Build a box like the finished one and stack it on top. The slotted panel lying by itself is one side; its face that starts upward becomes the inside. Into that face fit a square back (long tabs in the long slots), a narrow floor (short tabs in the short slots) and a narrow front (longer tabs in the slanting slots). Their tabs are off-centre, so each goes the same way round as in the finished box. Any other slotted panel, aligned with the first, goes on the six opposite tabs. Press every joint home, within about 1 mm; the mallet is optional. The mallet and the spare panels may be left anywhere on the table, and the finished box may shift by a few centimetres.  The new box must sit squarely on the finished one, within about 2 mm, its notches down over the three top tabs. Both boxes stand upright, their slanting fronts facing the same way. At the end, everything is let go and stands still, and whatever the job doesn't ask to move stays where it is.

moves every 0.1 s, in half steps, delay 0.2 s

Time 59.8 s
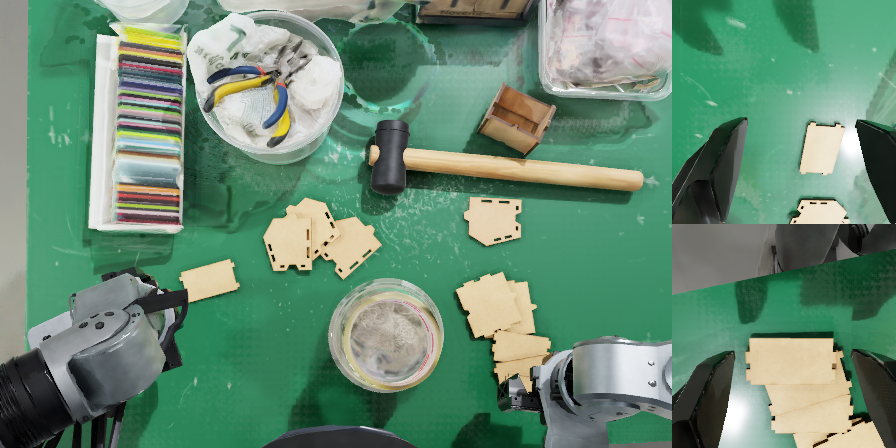C581 R546681234495598480401498514064e579620216 L453675254491600503464494593062e432612228

R502520500
R502516500
R502510500
R502508498
R502506498500500500493
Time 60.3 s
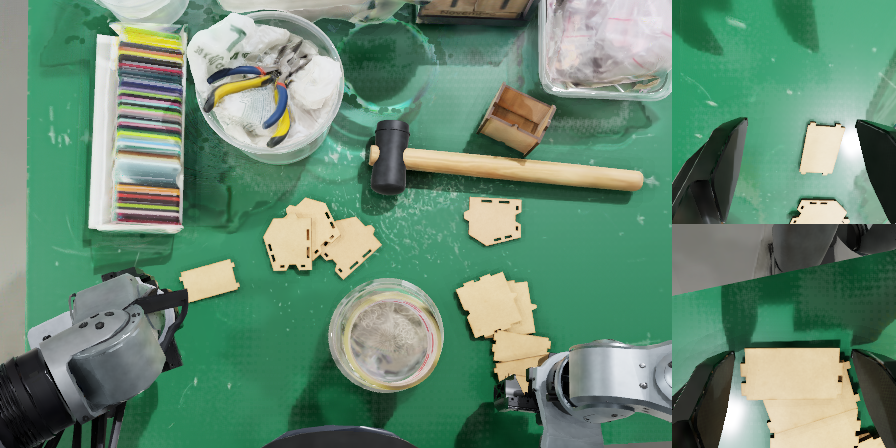C581 R546685234494598480401497514064e579620216 L453675254491600503464494593062e432612228

R502504498500500500493
R500504498500500502495
R496502498
R496502500
R496502500
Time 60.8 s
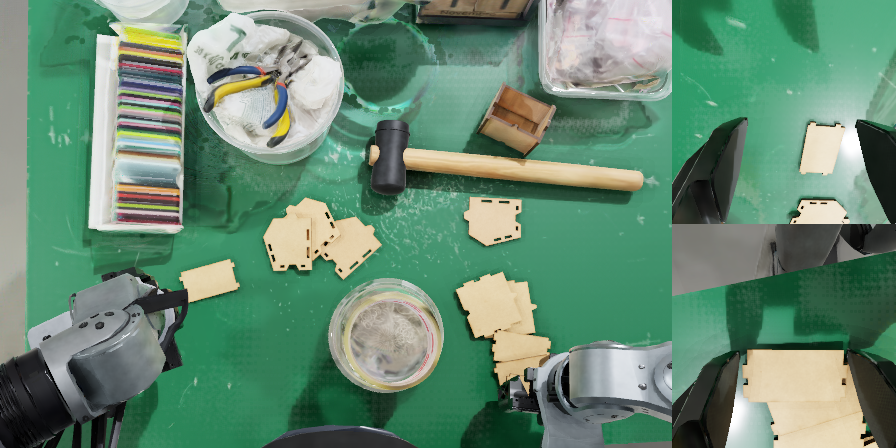C581 R546685234495598481401498513058e579620216 L453675254491600503464494593062e432612228

R496504500500500502479
R496504498500500502479
R496502500500500502485
R496502498500500502485
R496502498500500502485
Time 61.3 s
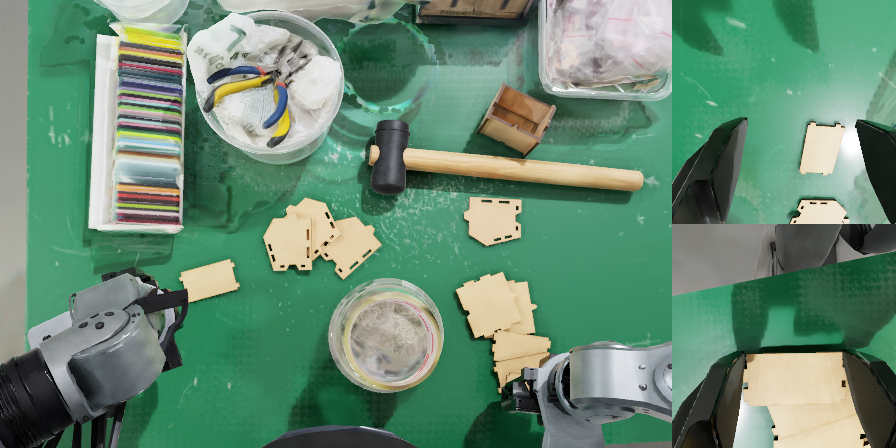C581 R546685234495598481401498513052e579620216 L453675254491600503464494593062e432612228

R496502498
R496502500
R498502500
R496502500
R496504500
R496502498
R496502500
R496502498
R498504500
hold
R496502500
R496502498
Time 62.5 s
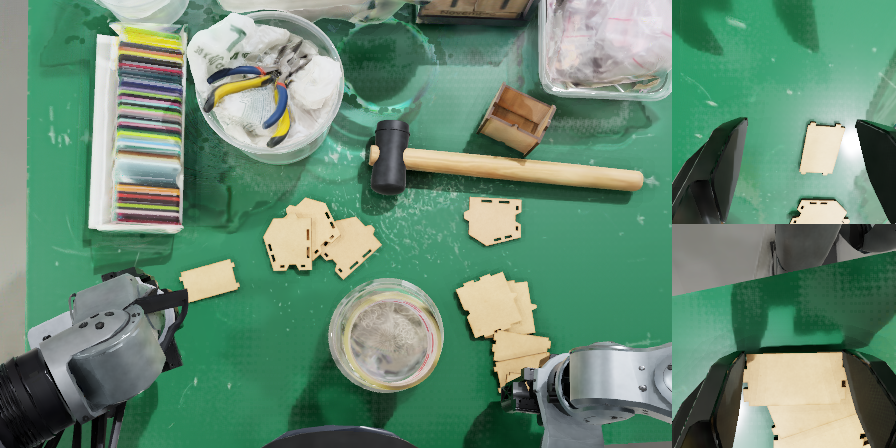C581 R546685234495598481401498513052e579620216 L453675254491600503464494593062e432612228

R496502498
R498490498
R498476500
R499464508504496506490
R503460520509492511490
R509458541521484520490
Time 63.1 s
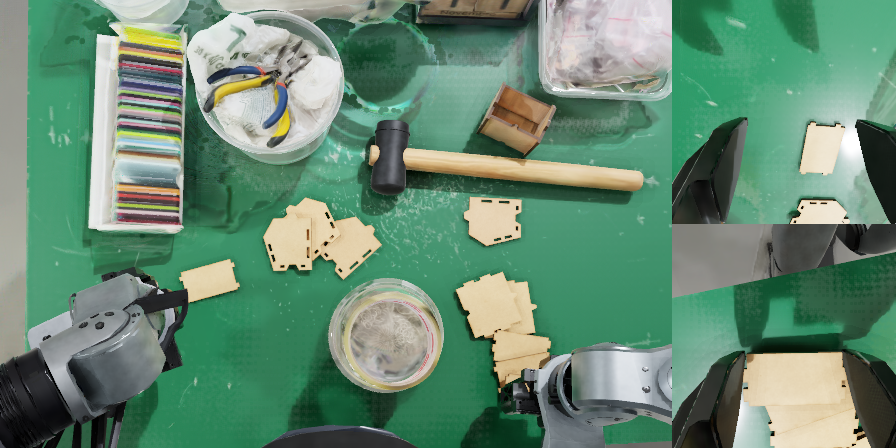C581 R546683234493598481401496513052e578620215 L453675254491600503464494593062e432612228

R510458555530478528490
R515466573540476533490
R516476583544478535490
R520492590532484524490
R522502590521488514490
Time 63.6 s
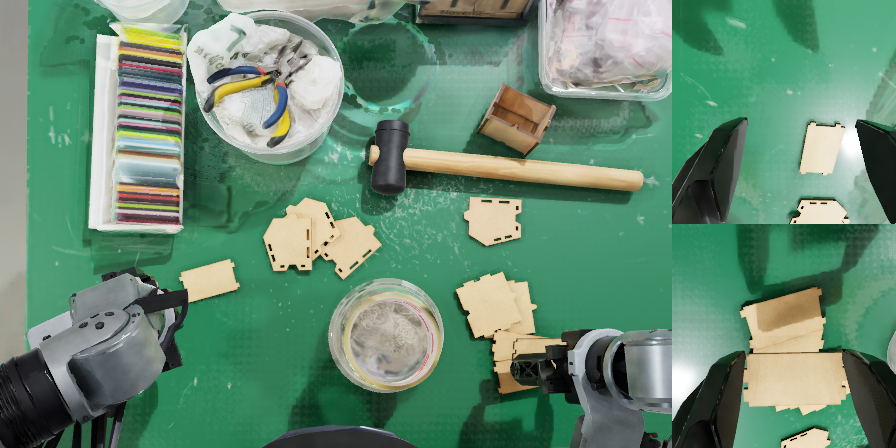C581 R546675246474597500403474497052e578619214 L453675254491600503464494593062e432612228

R526508586495506492490
R534506583476522474490
R532502550456538471490
R543502521446550468490
R549512494442560474490
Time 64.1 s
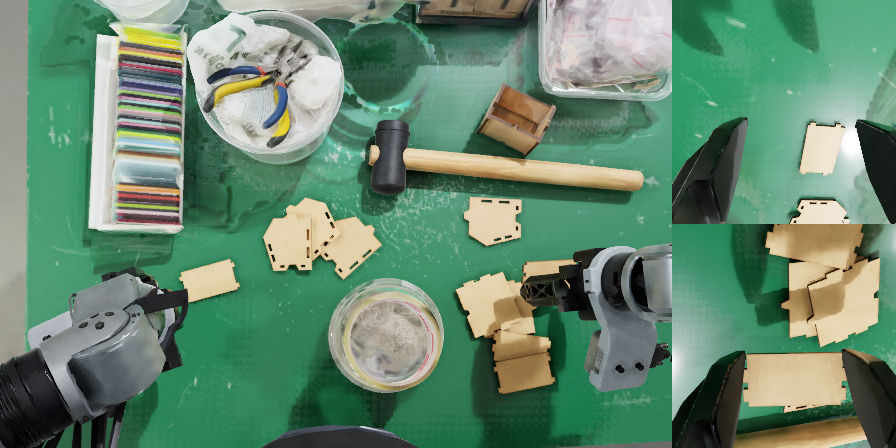C581 R549676264475597501403475496052e577623228 L453675254491600503464494593062e432612228

R549524484441564478490
R541532483457552485490
R527532492473538492490
R516528499488520495490
R508522507498510498490
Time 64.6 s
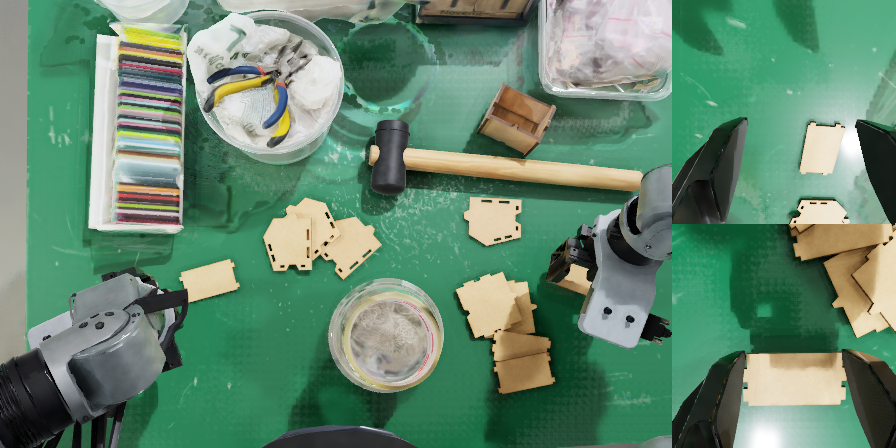C581 R558681263487594469407500537052e571625240 L453675254491600503464494593062e432612228

R503512508
R503506508
R502502506
R502502504
R504500504
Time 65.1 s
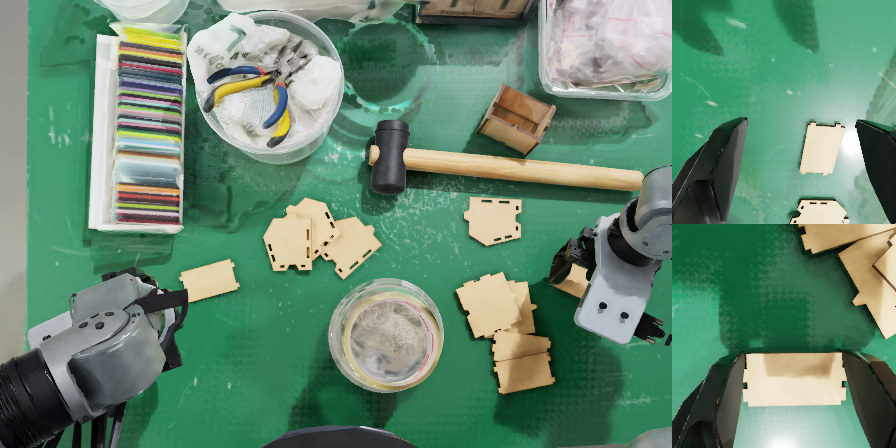C581 R559685262485593466410502543052e571627242 L453675254491600503464494593062e432612228

R504500502
R504500502
R504500502
R504500502
R504500502
R504500502
R504500502
R504500502
R504500502
R504500502
R504500502500500498514
R504500502500500498514
R504500504500500498511
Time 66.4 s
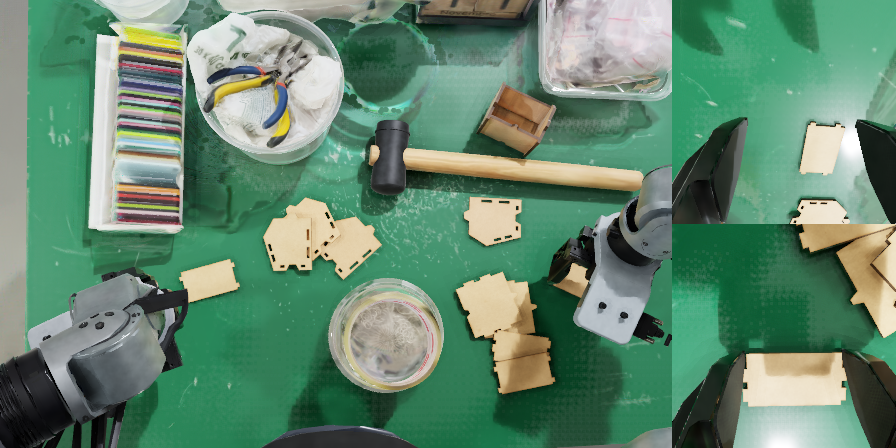C581 R559685263485593466410501543053e571627242 L453675254491600503464494593062e432612228

hold
hold
hold
hold
R502494500
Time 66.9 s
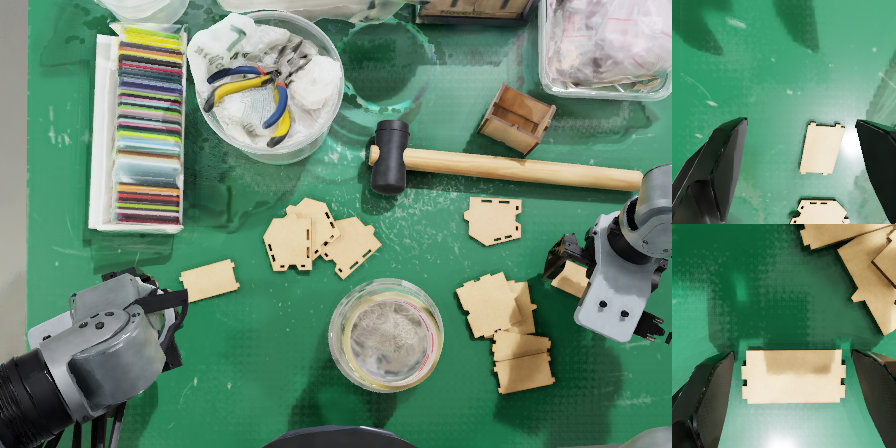C581 R559685263486593466409501542064e571627242 L453675254491600503464494593062e432612228

R502486500
R500474502502508498500
R498462504506512500500
R493470510512536497475
R487484515519554493475
R487496517517568487485
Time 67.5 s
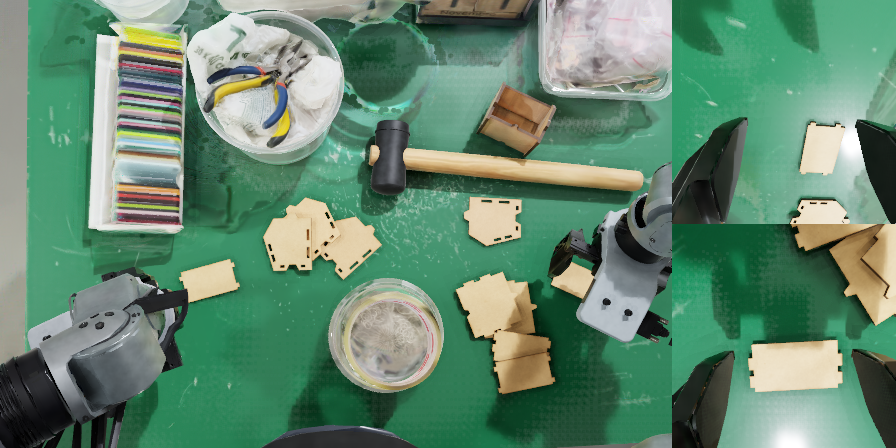C581 R559681263485594469413502549060e572625239 L453675254491600503464494593062e432612228

R487502519513570483500
R489502517510570479500
R491500515506572476500
R493496512504572474500
R495492510502572472500
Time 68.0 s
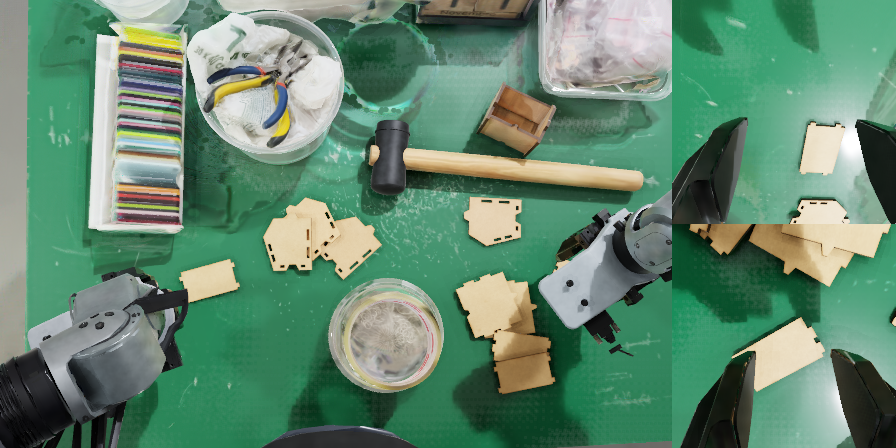C581 R557680267486598487448503585040e575620230 L453675254491600503464494593062e432612228

R495488508502570470500
R498484506500570468500
R500480504502570466500
R500478502503570464500
R502480500505566462500
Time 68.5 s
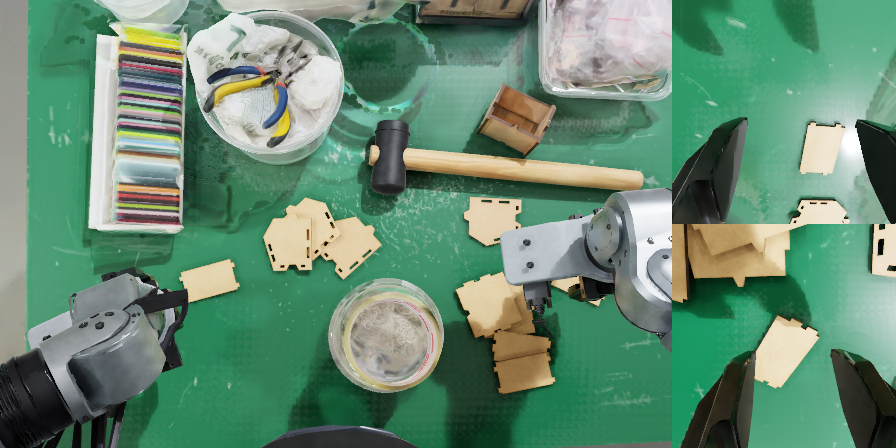C581 R556679268504599491499509600040e572617233 L453675254491600503464494593062e432612228

R502482498505564460500
R502502500506544474500
R502520502505524488500
R500516506506508500500
R493502512506500502500
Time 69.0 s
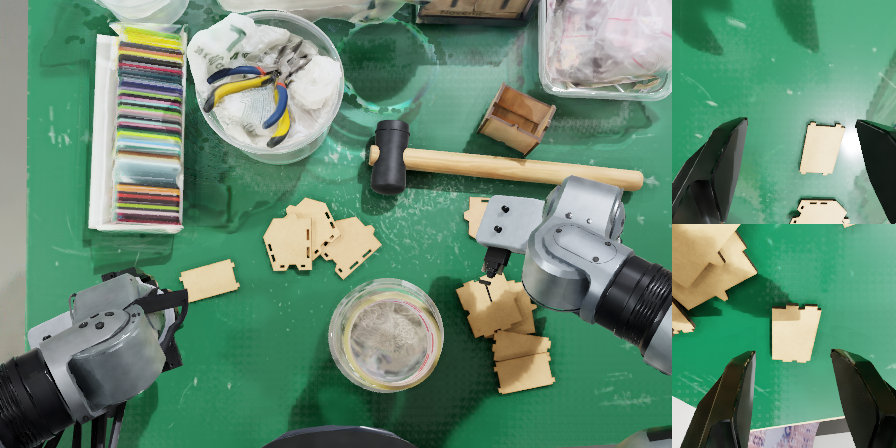C581 R557679267526595484541503591040e563615244 L453675254491600503464494593062e432612228

R493494512506498502500
R495496510
R495496510
R493494510
R495496508
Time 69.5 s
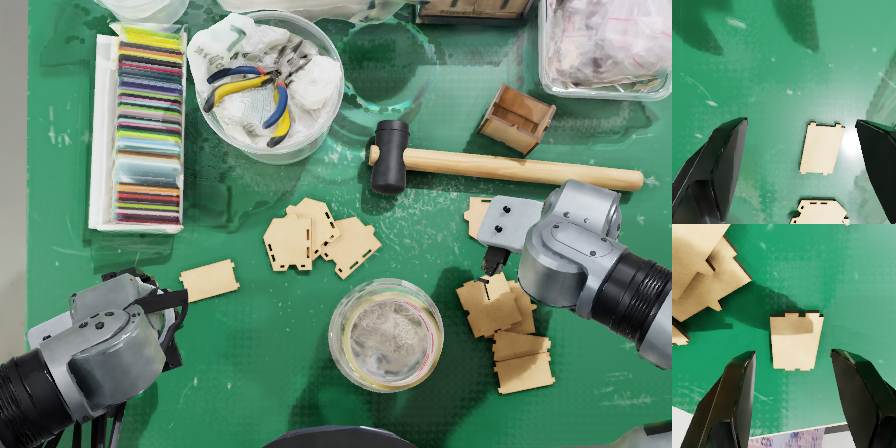C581 R558680267527595485544502590040e563617245 L453675254491600503464494593062e432612228

R495496508
R498498504
hold
hold
hold
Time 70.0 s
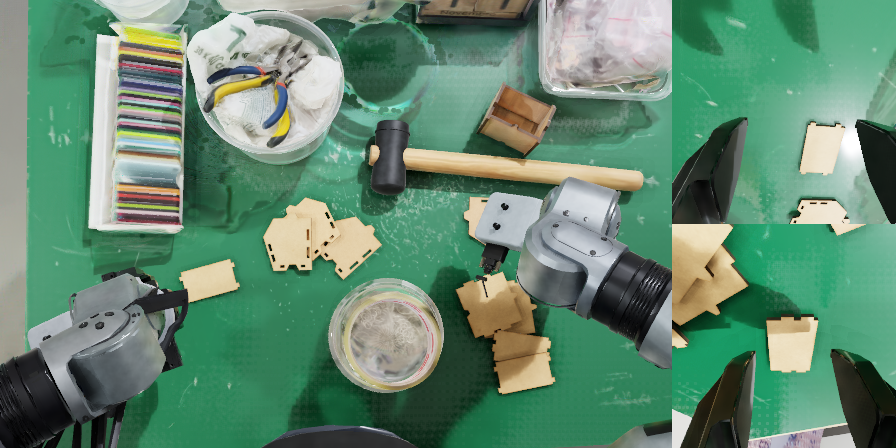C581 R557680268526596486543501590040e563617245 L453675254491600503464494593062e432612228

hold
R502510498502498498500
R502522498504498496500
R502528494
R500526494
R498518498
R498514498
R498510498e492494505
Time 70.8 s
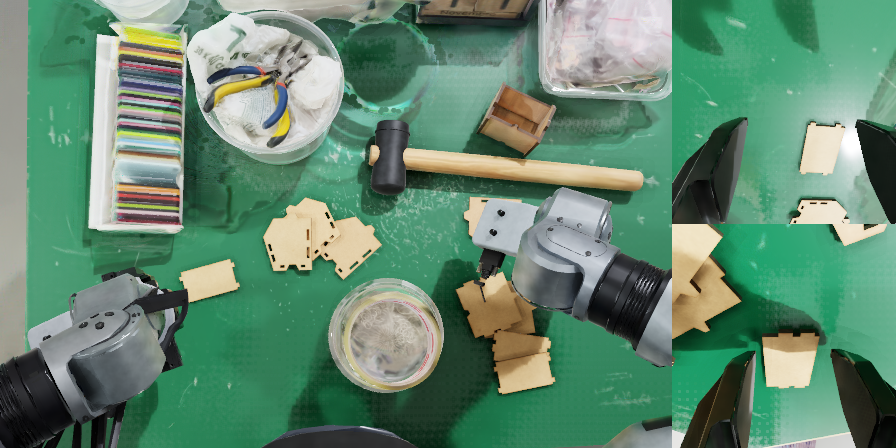C581 R557684268528595489542498591040e564620246 L453675254491600503464494593062e432612228

R500508496e492490503
R501506492496502500495
R503508490494502500495
R503506492
R502506494
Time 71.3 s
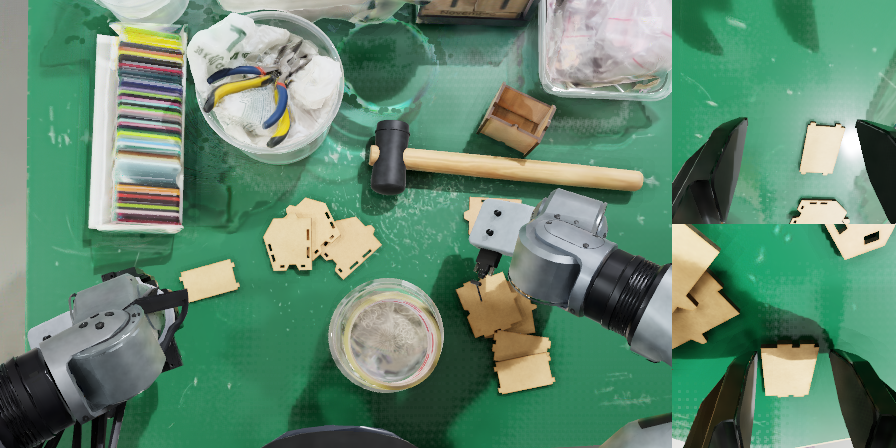C581 R557685268527596490541498591038e563619246 L453675254491600503464494593062e432612228

R504504494
R504504494
R502504494498502500479
R502504496498502500479
R504504498500500498486
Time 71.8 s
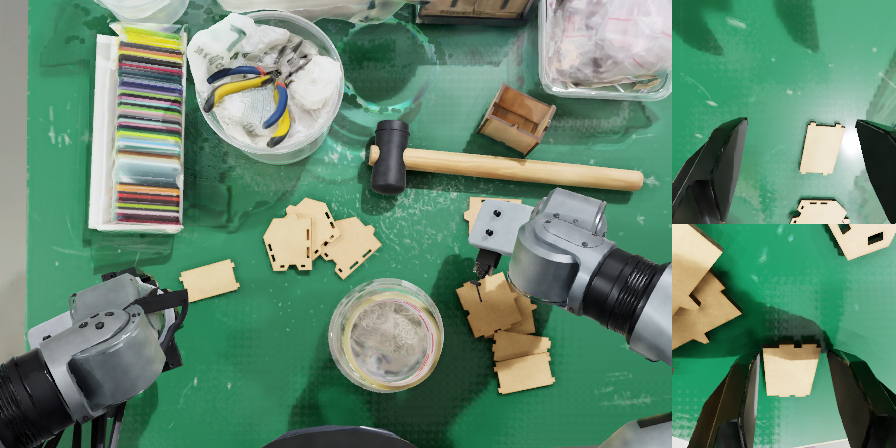C581 R557685268527596489542499591033e562619247 L453675254491600503464494593062e432612228

R502504498500500500486
R502504498500500500486
R502504498
R502504496
R502504496
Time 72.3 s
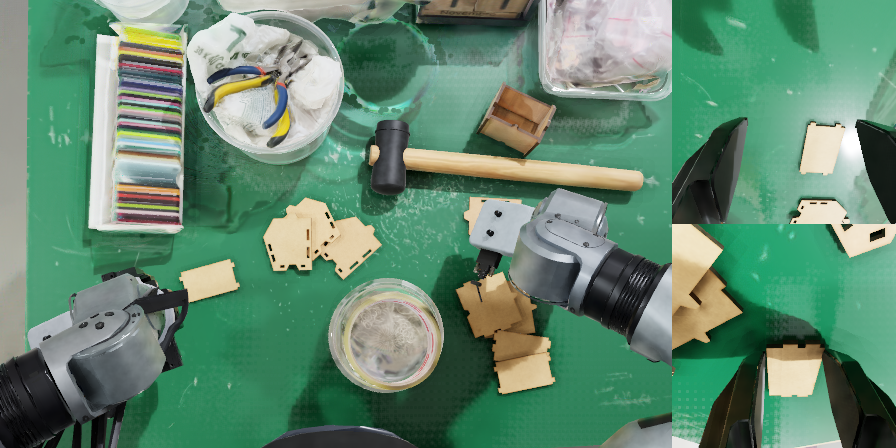C581 R557685268527596489542499591030e563619246 L453675254491600503464494593062e432612228

R502504496
R502504496
R502504498
R502504498
R502504496
R502504496
R502504496
R502504496
R502504496
R502504496
R502492496
R502478498
R496462502502502504490
R489452507505504510490
R474448520518510533490
R459446533528516552490
R447450540535518569490
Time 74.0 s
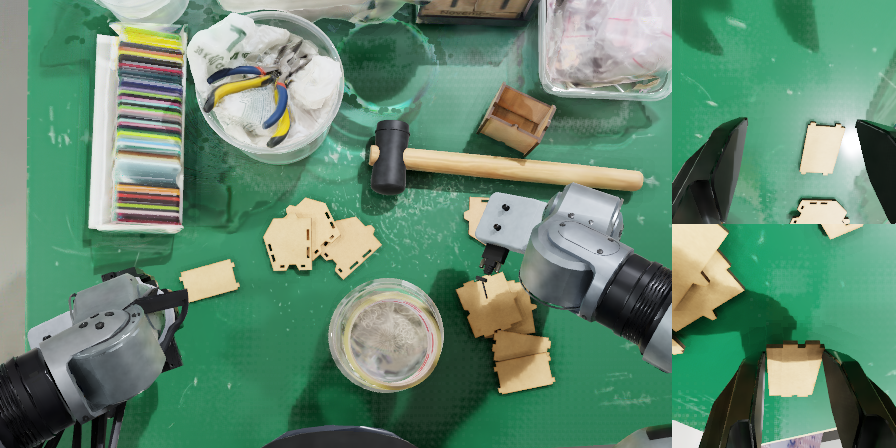C581 R557679269523597491544498590030e564616243 L453675254491600503464494593062e432612228

R439454544539514573490
R441460542545512573490
R437460540547510574490
R437460536551514570490
R436460531555516568490
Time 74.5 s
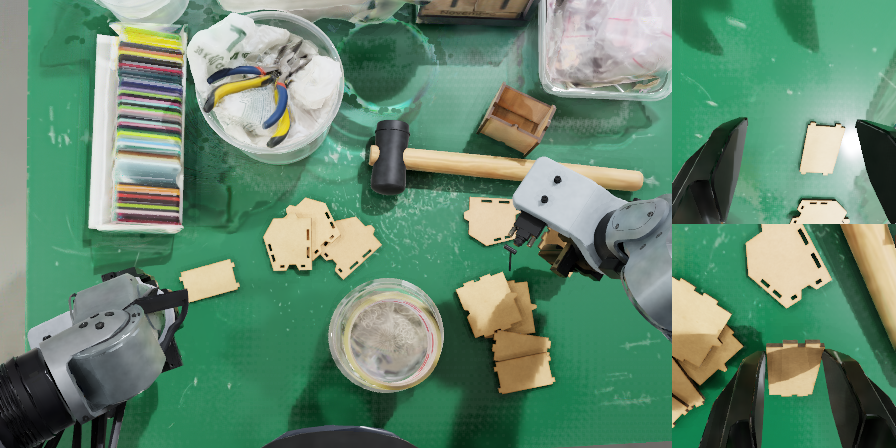C581 R549672276477596517559500581030e574617230 L453675254491600503464494593062e432612228

R442466524558524562490
R447470518556530560490
R455474509556538552490
R468476502555546546490
R483480487550558534490
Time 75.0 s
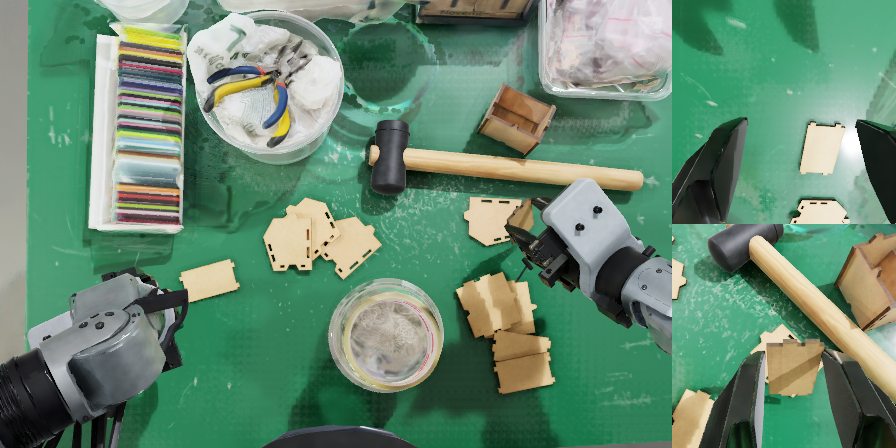C581 R541668281449563559575499566030e579621215 L453675254491600503464494593062e432612228

R496482478544564525490
R500492476529552516490
R498504478517534511490
R499508486508518505490
R495508492504506504490
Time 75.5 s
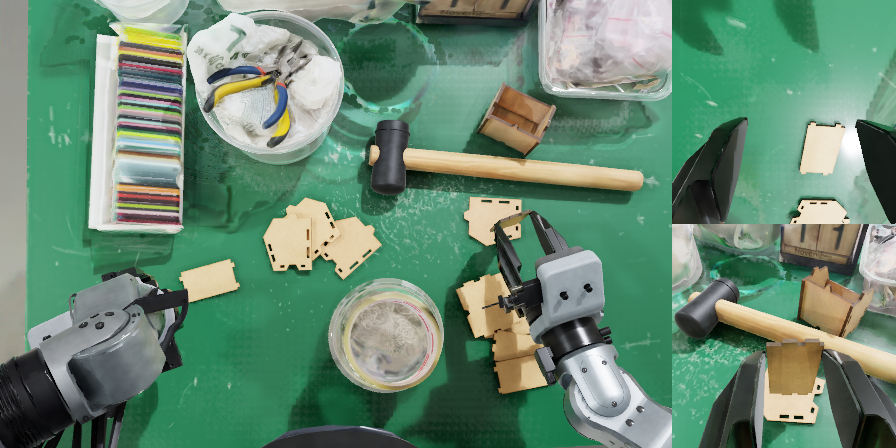C581 R540667279473532591596498529030e580623214 L453675254491600503464494593062e432612228

R498500496
R496500498
R494498498
R492500497
R492500495
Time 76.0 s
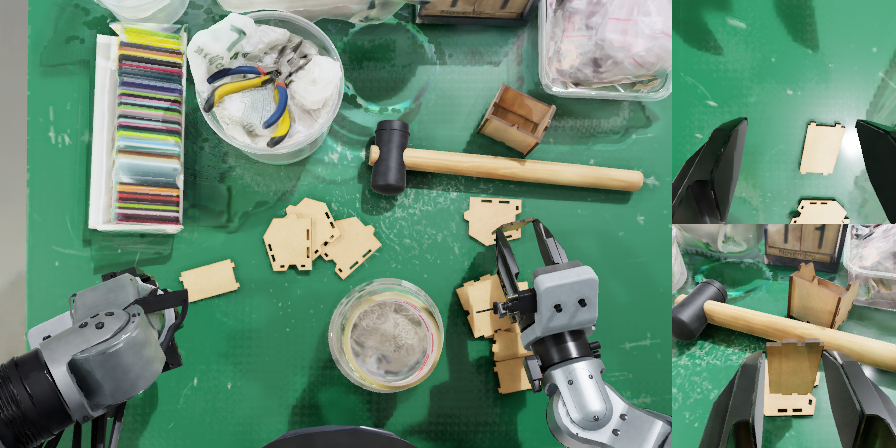C581 R541668278479529593597498523030e580624220 L453675254491600503464494593062e432612228

R492498495
R492500495
R494500498
hold
hold
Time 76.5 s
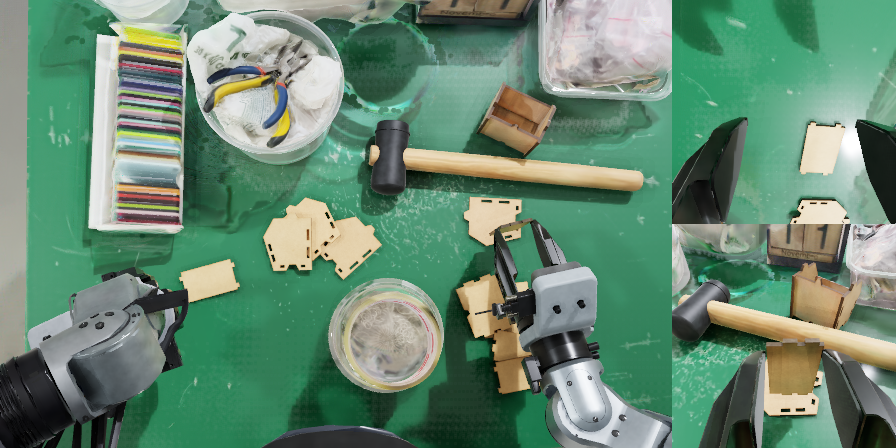C581 R540668277478529593597499523030e580625220 L453675254491600503464494593062e432612228

hold
R502504494502500502490
R507510490506500502490
R507512492
R504508498
R504504502
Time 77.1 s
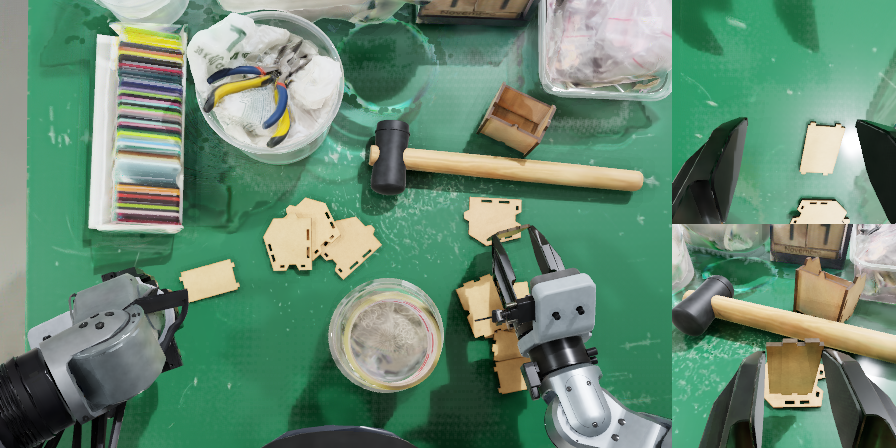C581 R540670276477528593597500524030e580625221 L453675254491600503464494593062e432612228

R504506500
R504508500e502508498
R504508502e502508498
R502508504
R499500510
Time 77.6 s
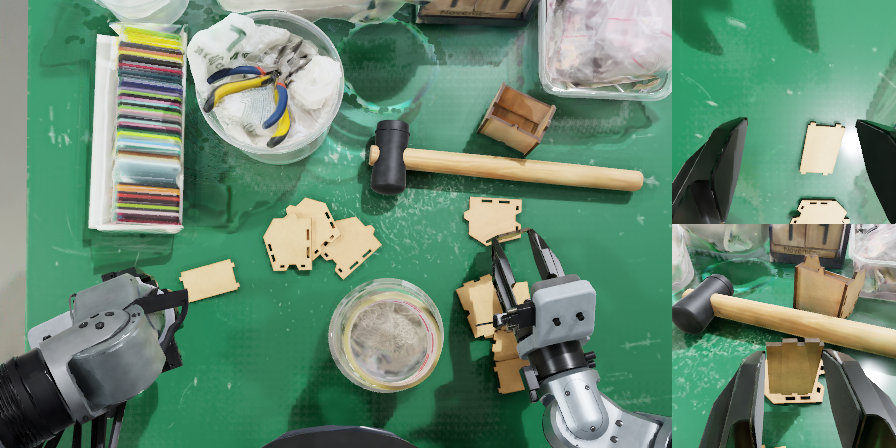C581 R540672275477527594597501523030e580627223 L453675254491600503464494593062e432612228

R504508506
R506510504498502498490
R506512502494506496490
R508514501490510495490
R508516499488500495490
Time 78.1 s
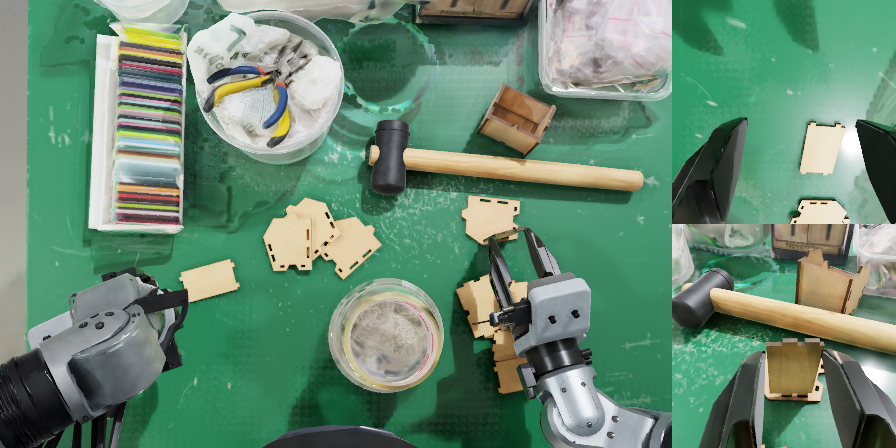C581 R540673276476526594597501524030e580629224 L453675254491600503464494593062e432612228

R508516499488490493490
R510518499488496493490
R510522497488510493490
R508522495490510495490
R508522495492502495490
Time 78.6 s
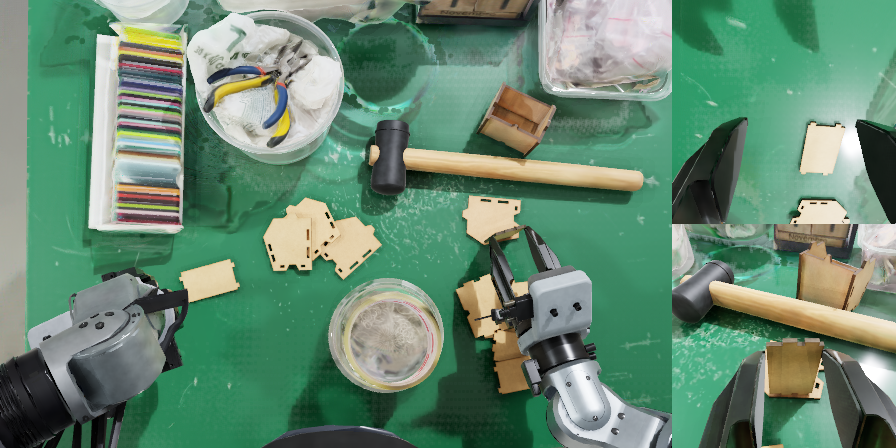C581 R540673276475530592597501526030e580627223 L453675254491600503464494593062e432612228

R508522495492500493490
R508520495494500494490
R508520495492502493490
R508520495492500493490
R508520495492502493490
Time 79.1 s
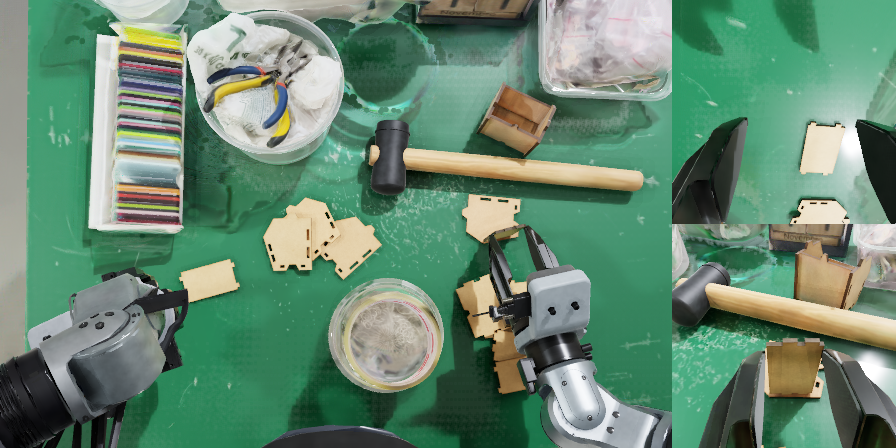C581 R540673277477530593597501524030e580628224 L453675254491600503464494593062e432612228

R508518495492502493490
R508518495494502494490
R508518495494502494490
R508518495494502496490
R506516496494500496490
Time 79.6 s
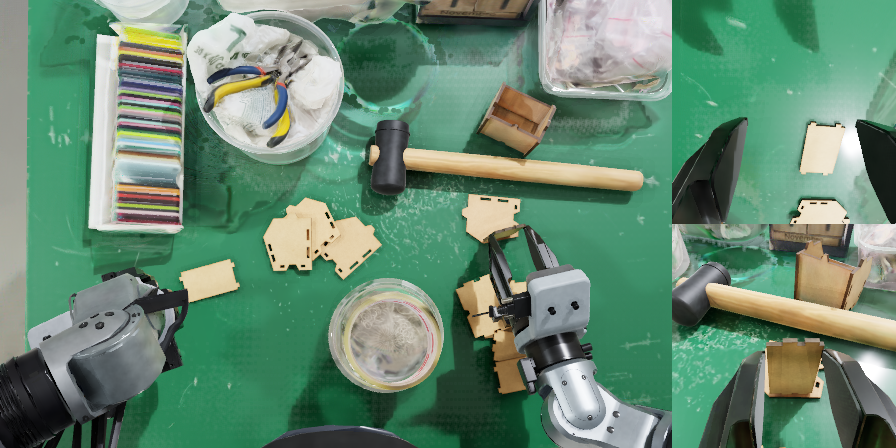C581 R540673277477530592597501524030e580628224 L453675254491600503464494593062e432612228

R506516496494500496490
R506516494494500496490
R508518495492502493490
R508516495492502493490
R508518495492502493490
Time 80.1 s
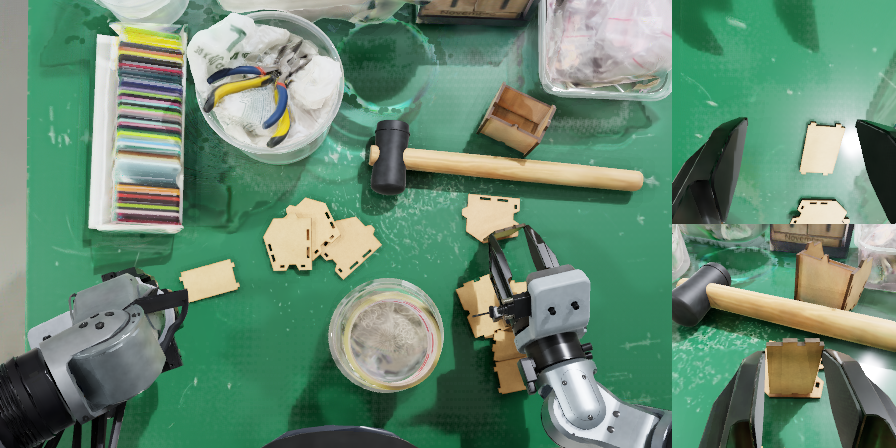C581 R540673277477530593597501524030e580628224 L453675254491600503464494593062e432612228

R508518495492502495490
R506516494494502496490
R506514496494502496490
R506510498496504496490
R504506498498504498490
R504510498496508496490
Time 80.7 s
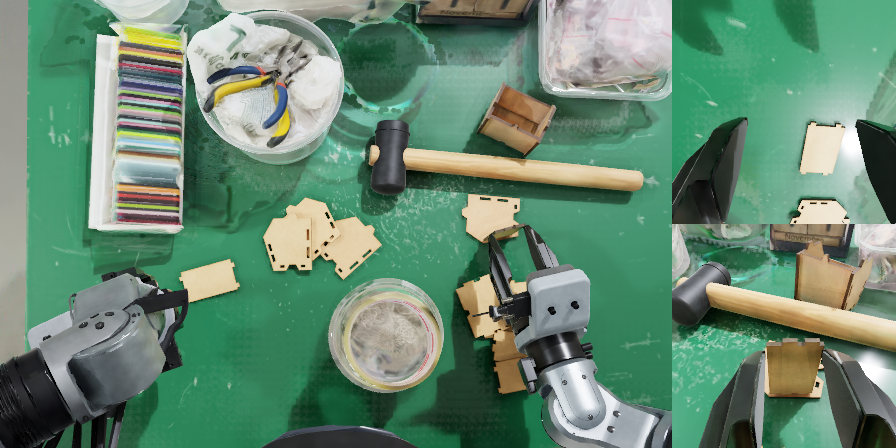C581 R540673277477530592597501524030e580628224 L453675254491600503464494593062e432612228

R504512496494510496490
R506514494494510496490
R509518493494508496490
R509518493494502496490
R508518495492498495490
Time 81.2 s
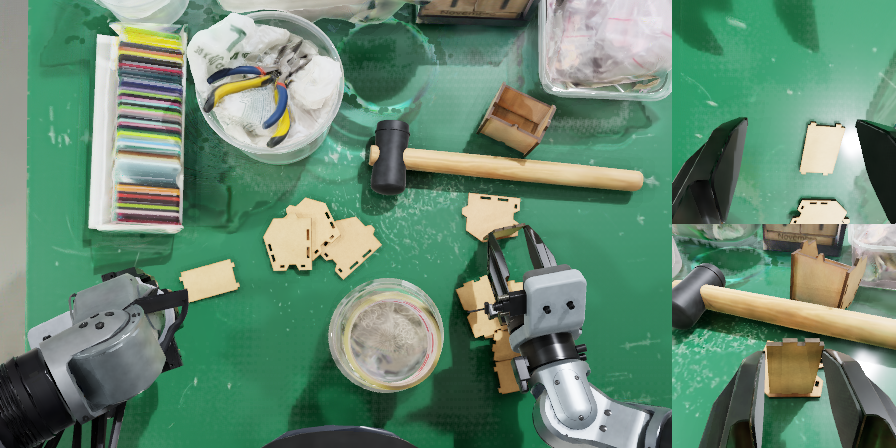C581 R540674277481531593598501520030e579629225 L453675254491600503464494593062e432612228

R508518495492498493490
R511520493492502495490
R511520493492504493490
R508516495492504495490
R508516495492502493490
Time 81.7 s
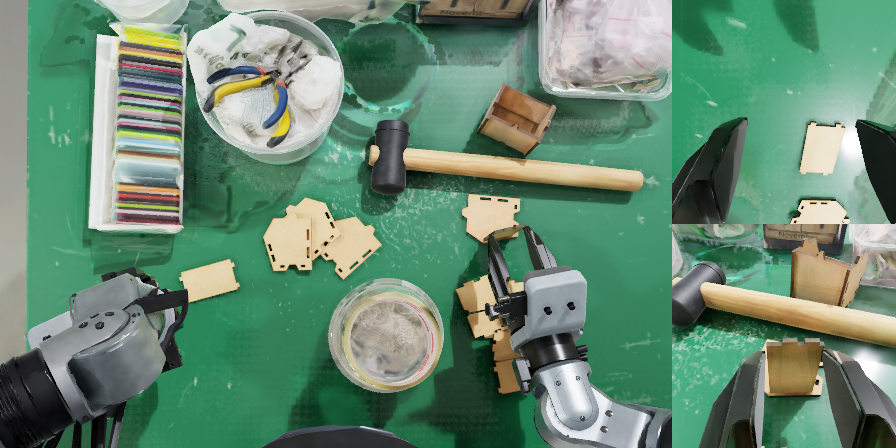C581 R540674277480531593598501521030e579629225 L453675254491600503464494593062e432612228

R508518495492502495490
R509518493494502496490
R508516495494504496490
R508516495494502496490
R508518495492502493490
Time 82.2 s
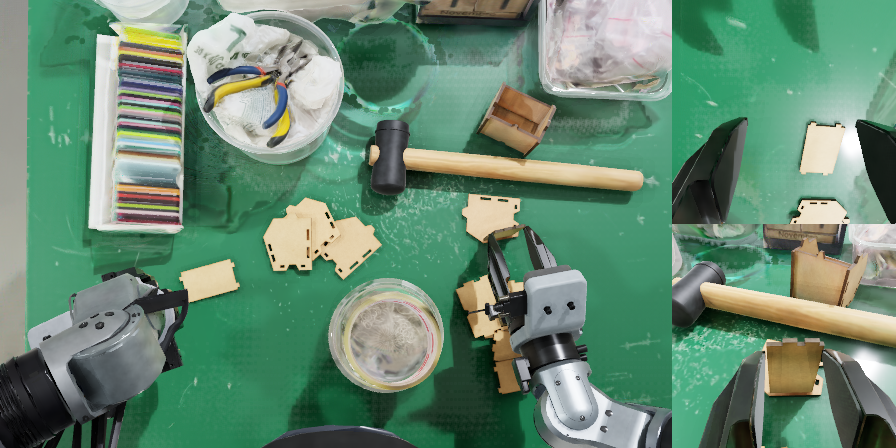C581 R540674277480531593598501520030e579629225 L453675254491600503464494593062e432612228

R508518495492502495490
R508518495492504493490
R511518493492504495490
R508516495492502495490
R508516495492502495490
R508518495492502493490
R509518493492502493490
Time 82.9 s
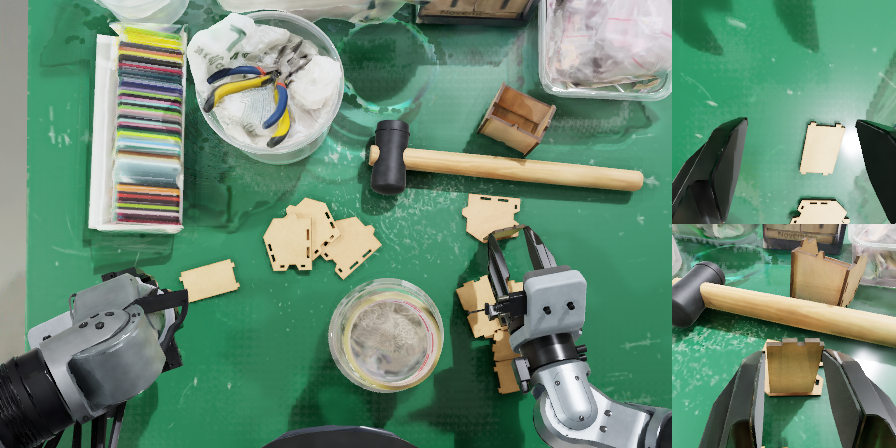C581 R540674277480531593598501520030e579629225 L453675254491600503464494593062e432612228

R509518493494502496490
R508516495494502496514
R508516495494502496514
R506512496496502496510
R496488506504500504500
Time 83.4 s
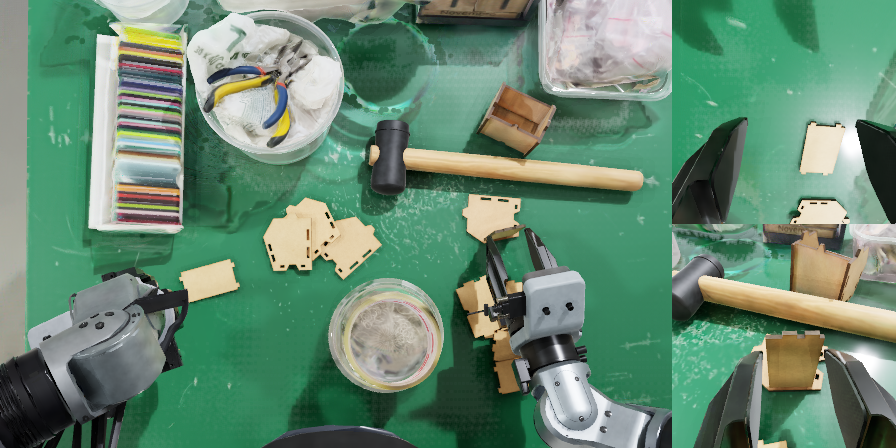C581 R541677276482535592598499520037e579629225 L453675254491600503464494593062e432612228

R496488506
R498490504
R498496502
R500490500
R502482496
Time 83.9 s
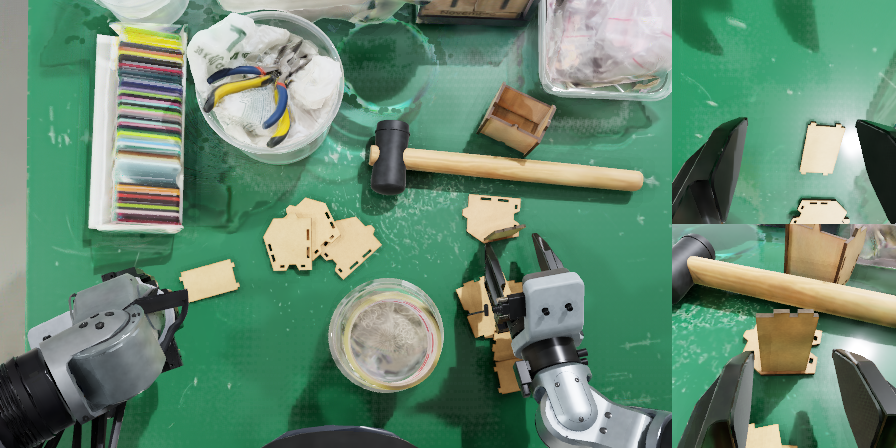C581 R542678275483536592598499519042e580628225 L453675254491600503464494593062e432612228

R501476492
R499474490500500498500
R495474492504494494500
R490472493509488491500
R482474495519476483500
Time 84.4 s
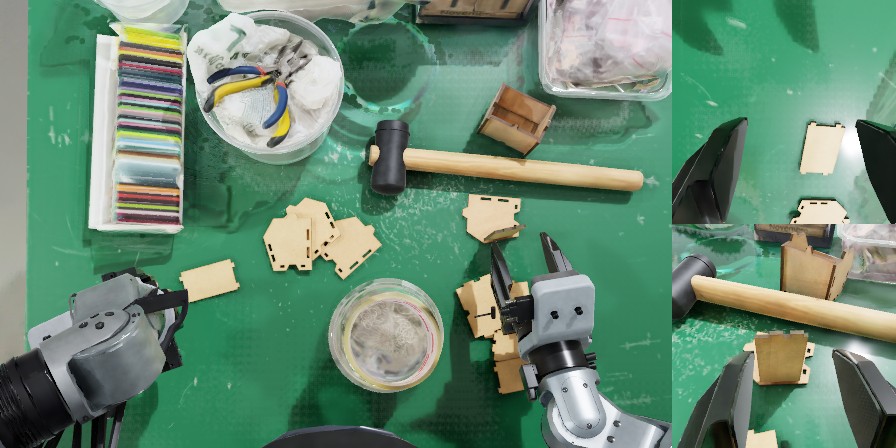C581 R542672275483534592598498518042e580626220 L453675254491600503464494593062e432612228

R476476494528468478500
R468478494538458471500
R467476492544454467500
R461474491549450463500
R461472491551450462500
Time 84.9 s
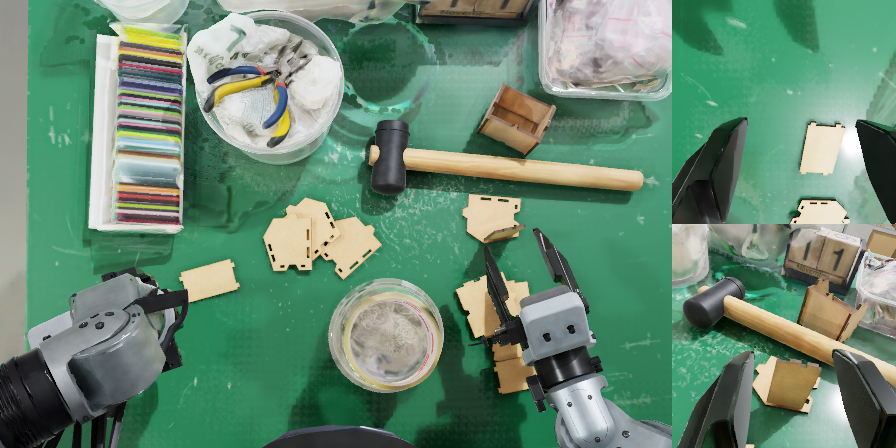C581 R538666274468520593591480536042e580624217 L453675254491600503464494593062e432612228

R459472491555450460500
R457472491557452460500
R457476491557452460500
R458478493557454460500
R460480495557454460500
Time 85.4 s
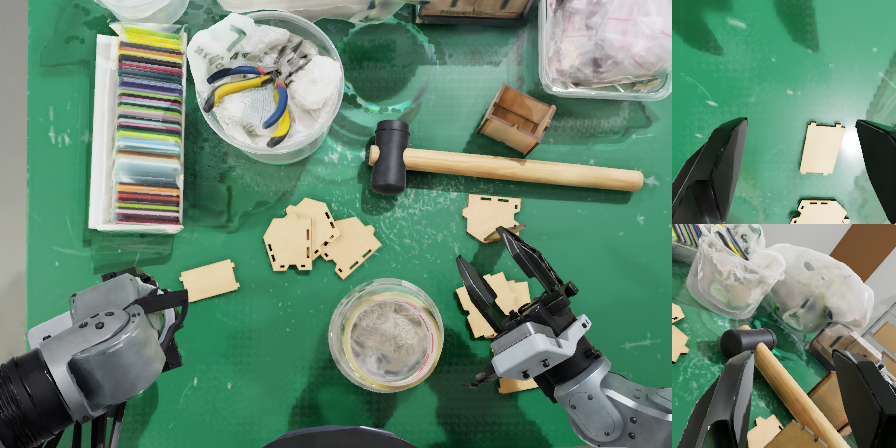C581 R529660272438498578563441549042e580625221 L453675254491600503464494593062e432612228

R460482495557454460500
R462484495557454460500
R460486495557454460500
R460486497559454462500
R462488499559456462500
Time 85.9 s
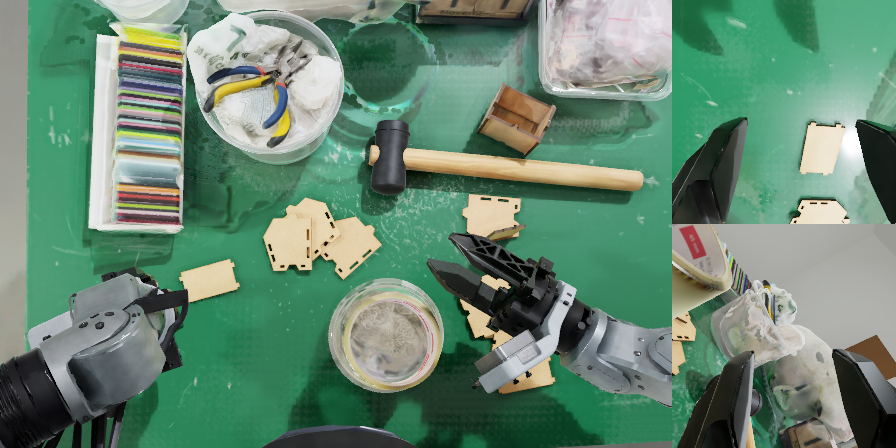C581 R519655270412493547525409534042e578625226 L453675254491600503464494593062e432612228

R464492503559456464500
R466494506557456466500e485508539
R467498510552458472500e481512543
R471494514552462478500
R471494518551462482500
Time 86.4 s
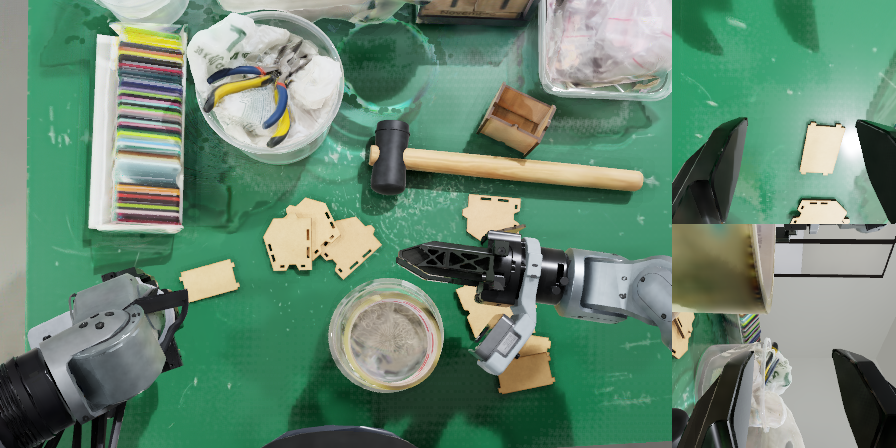C581 R509655268401506511494400498042e575625234 L453675254491600503464494593062e432612228

R471500518551460484500
R467506518553456482500
R463508519558454480500
R459512519558454480500
R457514519558456480500
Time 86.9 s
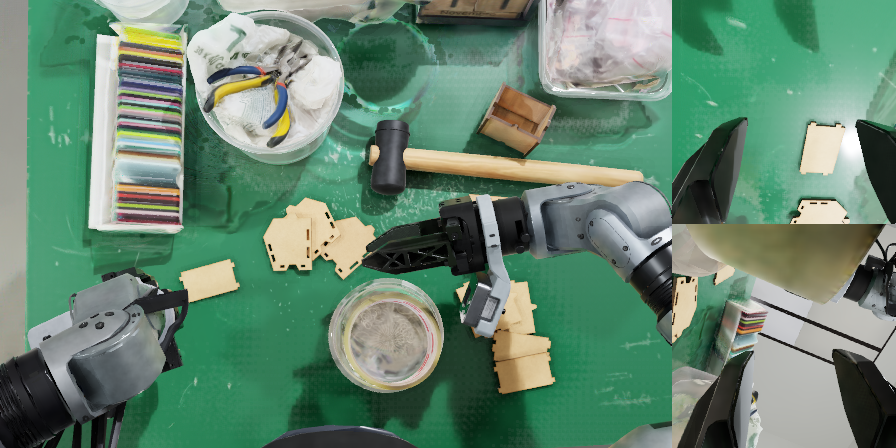C581 R502657269405522480487409460042e567627245 L453675254491600503464494593062e432612228

R453514517557458482500
R451512514557460484500
R447514512557462484500
R447514512555466484500
R445516508553468486500
